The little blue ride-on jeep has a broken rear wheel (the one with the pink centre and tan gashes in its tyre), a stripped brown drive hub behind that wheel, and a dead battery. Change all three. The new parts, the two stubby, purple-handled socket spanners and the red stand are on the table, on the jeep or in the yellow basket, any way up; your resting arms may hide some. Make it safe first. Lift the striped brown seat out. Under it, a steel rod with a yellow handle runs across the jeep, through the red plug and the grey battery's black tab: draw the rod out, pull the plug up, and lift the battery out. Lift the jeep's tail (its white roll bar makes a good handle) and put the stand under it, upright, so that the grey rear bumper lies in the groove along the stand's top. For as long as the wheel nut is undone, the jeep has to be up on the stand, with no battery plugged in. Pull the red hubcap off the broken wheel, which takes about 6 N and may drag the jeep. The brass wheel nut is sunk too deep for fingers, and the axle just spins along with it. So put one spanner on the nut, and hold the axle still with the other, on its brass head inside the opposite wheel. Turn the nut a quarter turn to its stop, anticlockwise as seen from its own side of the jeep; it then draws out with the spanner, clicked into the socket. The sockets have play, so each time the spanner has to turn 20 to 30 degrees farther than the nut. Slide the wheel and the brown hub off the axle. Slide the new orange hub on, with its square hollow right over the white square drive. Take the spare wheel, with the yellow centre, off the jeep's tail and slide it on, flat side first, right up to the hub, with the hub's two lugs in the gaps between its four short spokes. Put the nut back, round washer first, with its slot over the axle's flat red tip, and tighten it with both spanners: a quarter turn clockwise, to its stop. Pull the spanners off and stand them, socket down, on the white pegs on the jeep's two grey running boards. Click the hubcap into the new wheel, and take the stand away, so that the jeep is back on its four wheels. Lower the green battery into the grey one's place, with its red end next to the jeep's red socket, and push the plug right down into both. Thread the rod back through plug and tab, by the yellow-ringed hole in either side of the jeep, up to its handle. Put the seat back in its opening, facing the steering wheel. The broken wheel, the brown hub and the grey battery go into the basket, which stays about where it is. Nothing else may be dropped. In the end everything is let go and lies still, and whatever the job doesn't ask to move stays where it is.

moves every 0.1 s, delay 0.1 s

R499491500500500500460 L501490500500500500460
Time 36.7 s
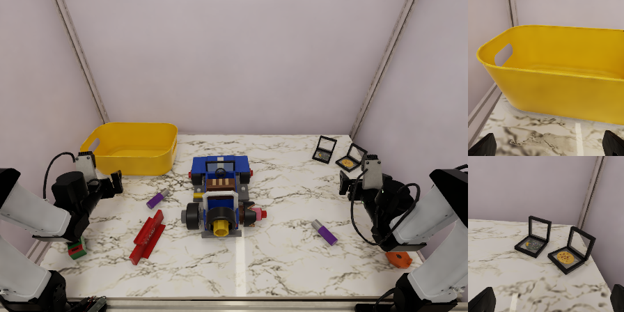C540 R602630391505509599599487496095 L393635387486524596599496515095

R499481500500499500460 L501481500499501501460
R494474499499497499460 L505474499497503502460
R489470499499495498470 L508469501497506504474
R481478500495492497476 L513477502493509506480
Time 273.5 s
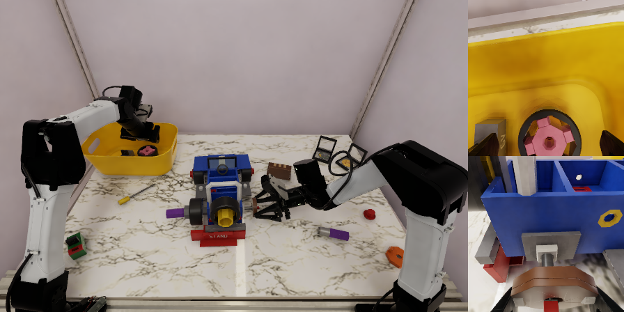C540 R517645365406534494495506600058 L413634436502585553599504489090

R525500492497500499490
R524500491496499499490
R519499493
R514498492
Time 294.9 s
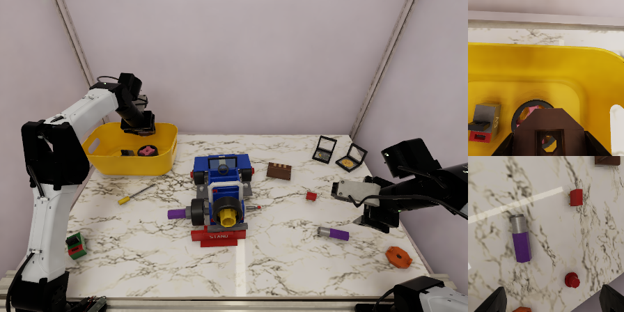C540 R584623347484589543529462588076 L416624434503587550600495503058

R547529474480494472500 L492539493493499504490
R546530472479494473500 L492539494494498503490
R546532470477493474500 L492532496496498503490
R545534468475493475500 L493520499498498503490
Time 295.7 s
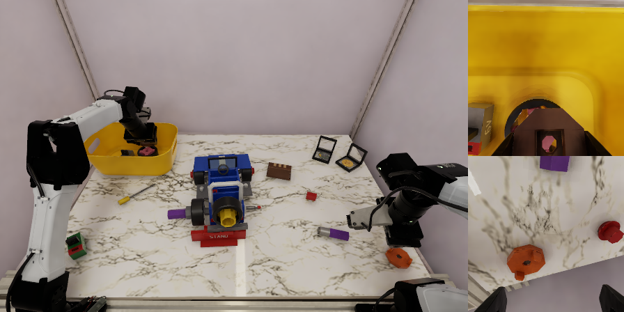C540 R606637339523596516510481598076 L415636433502589546600497501058

R524518477481495488500 L493510495496498502490
R521519479483495490500 L493510495496498502490
R517516482486495492500 L493510495496498502490
R515515484488496494500 L493510495496498502490
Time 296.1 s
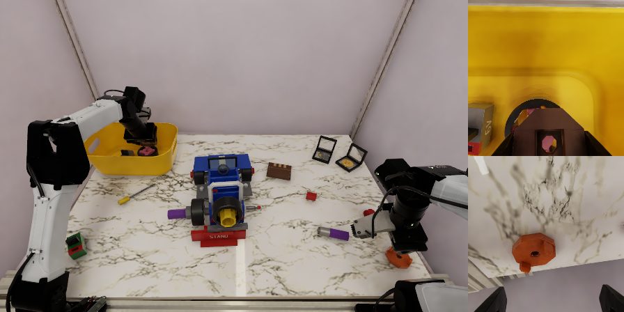C540 R611641337530595507507490599076 L415636433502588547600497501058

R512513486489497495500 L493510495496498502490
R511512487491497496500 L494510495496498502490
R509512487492497497500 L496509495496498502490
R509513486492497497500 L498509495497499501490
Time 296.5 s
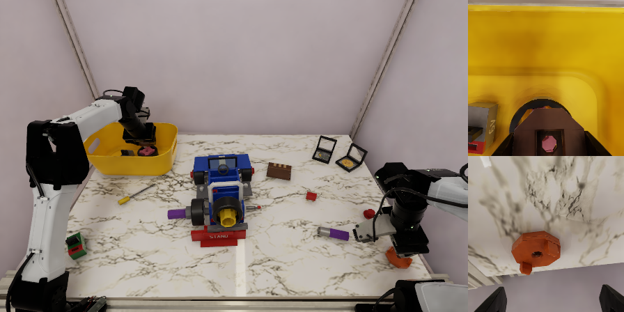C540 R613644336533594504506493600076 L414636433500589546600498503058

R507511487492498497500 L499508496
R506509487492498498500 L500508496
R506508487492498498500 L500506498
R506507486492498498500 L500505498
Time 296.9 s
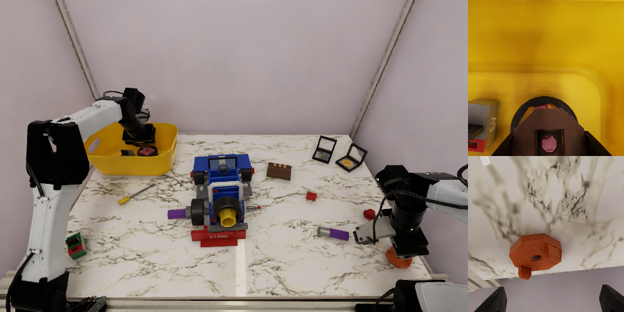C540 R614646337533594505505493600076 L413637432500589545600499503058

R505507486492498498500 L501503499
R504506486492498498500 L500503499
R504505486492498498500 L501503499
R504505485491498498500 L501504499
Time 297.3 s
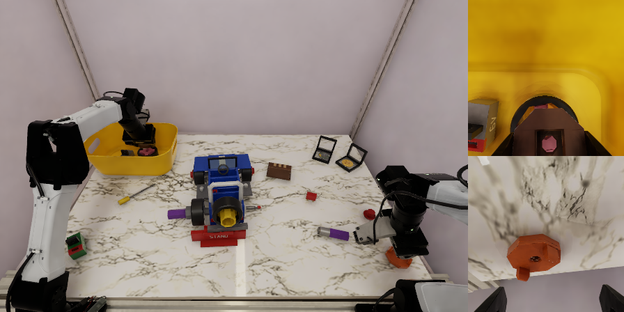C540 R614646337533594505505493600076 L413637432500589545600499503058

R504505485491498498500 L500503499
R504505485491498498500 L500503499
R504505485491498498500 L500503499
R504505485491498498500 L501503499
R504505485491498498500 L501503499
R504505485492499498500 L501503499
R503503488494499499500 L500503499
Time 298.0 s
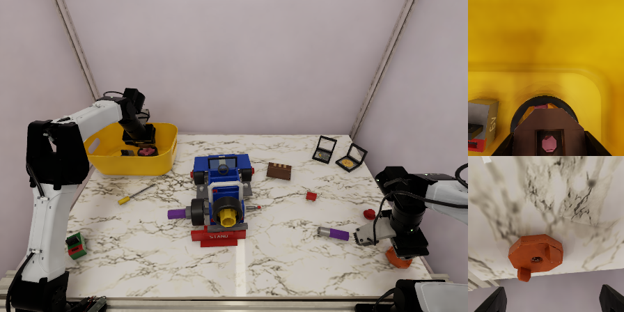C540 R615647336534594503504495600076 L413637432500589545600499503058

R502501491496500499500 L501503499
R501500494 L501503499
R501500495 L500503499
R500500495 L501503499
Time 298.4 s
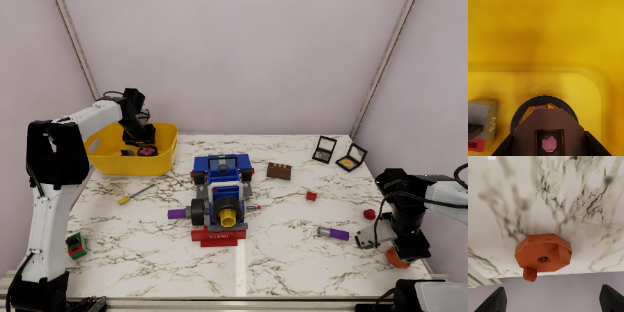C540 R616647335535594501504498600077 L413637432500589545600499503058

R500500495 L501503499
R500500495 L501503499
R500500495 L500503499
R500500495 L500503499
R500500495 L501503499
R500500497 L501503499
L501503499
L501503499
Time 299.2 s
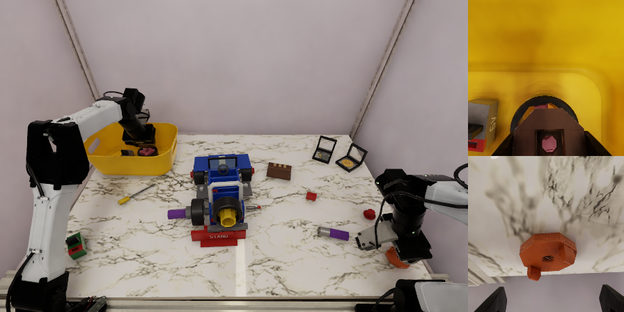C540 R616647334535594499504499600077 L413637432500589545600499503058

L500503499
R502507499500499501508 L501503499
R505514498500497501508 L500503499
R506519499500496501505 L500503499
R506518504502496501500 L501503499
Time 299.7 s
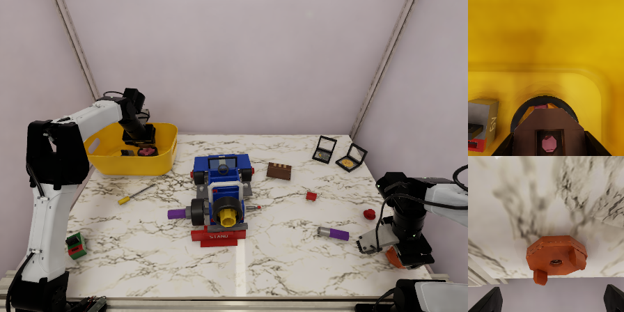C540 R617651330535594495503504600084 L413637432500589545600499503058

R503511510504496501500 L500503499
R503509511504497501500 L501503499
R502508511504498501500 L501503499
R503510509503498501500 L501503499
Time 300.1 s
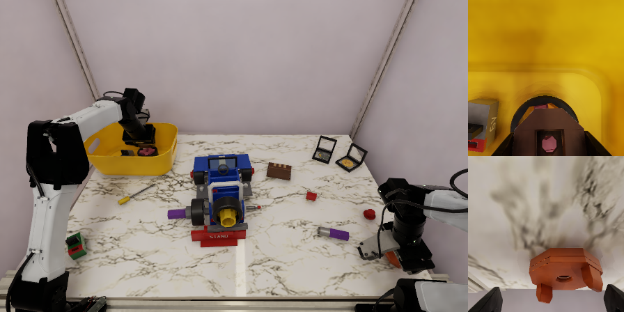C540 R618654331535594497501503600084 L413637432500589545600499503058

R503510508503499501500 L501503499
R503510508503499501500 L501503499
R502507508504499501500 L501503499
R501505508504499501500 L501502499
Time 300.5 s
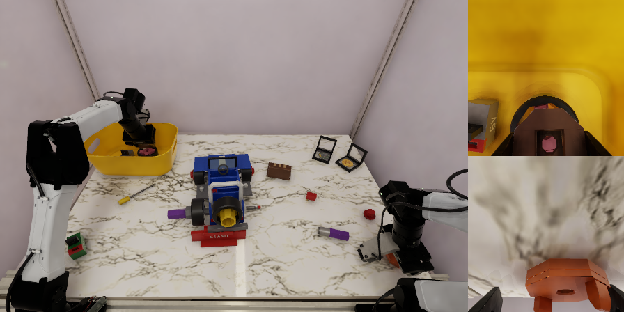C540 R619657331535594496501504600084 L413637432500590545600499503058

R500504508504499501500
R500502507503499501500
R500502507503499501500
R500501506
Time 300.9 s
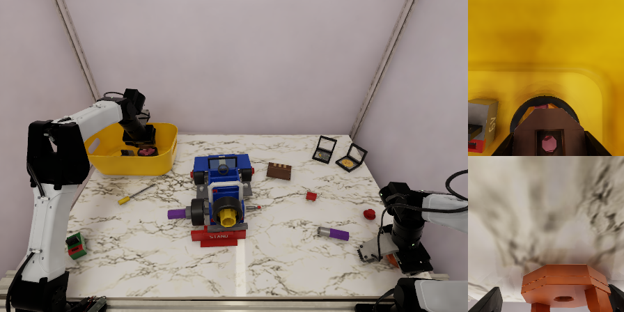C540 R619658331535594497500503600084 L413638432500590544600499503058

R499501506
R499501505
R499501505
R499501505
R499501505
R499501505
R499501505
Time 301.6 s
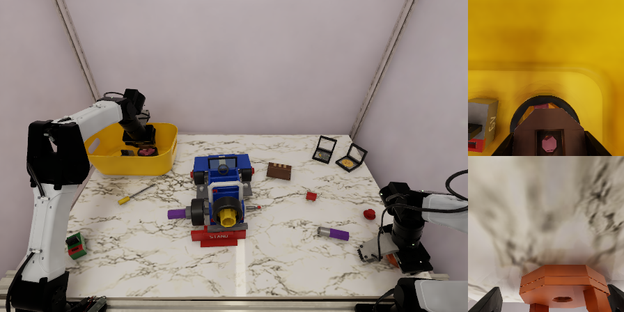C540 R620658332535594498500502600084 L413638432500590544600499503058

R499500504
R499500503
R499500502
hold
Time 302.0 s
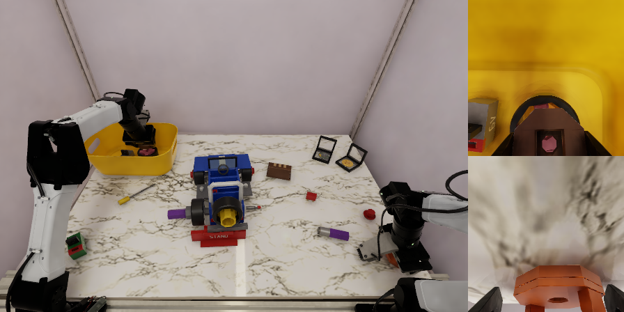C540 R620658332535594499500501600084 L413638432500590544600499503058

hold
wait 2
R499500501500500501460
R499500501500500501460
R500500501500500500460
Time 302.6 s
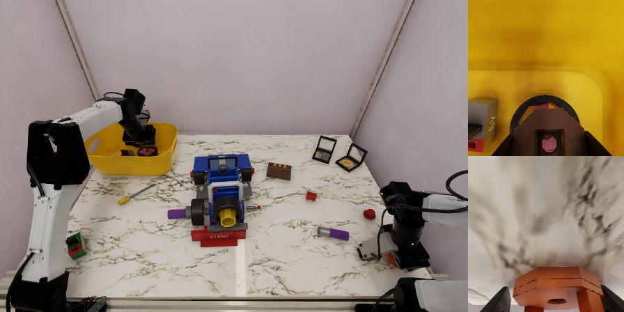C540 R619658332534594499500501600058 L413638432500590544600499503058

R500499501500500500460
R500499501500500500460
R500499501500500500460
hold
